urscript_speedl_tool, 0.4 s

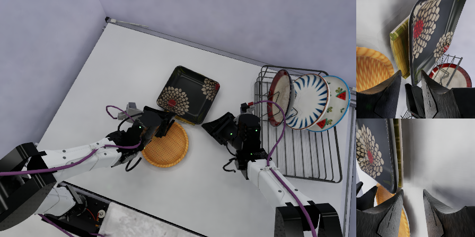R 108 737 227, -41 59 70, 59 75 -29, 29. L -28 710 256, 35 59 73, 28 -81 52, 30. Camera 774, 0 94 33, 100 0 0

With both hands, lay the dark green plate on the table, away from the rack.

speedl(in_tool([-0.001, 0.001, 0.010, 0.00, 0.00, 0.01]), a=5) # right
rq_move(175) # right
speedl(in_tool([-0.001, 0.002, 0.007, 0.00, 0.00, 0.00]), a=5) # left
rq_move(173) # left
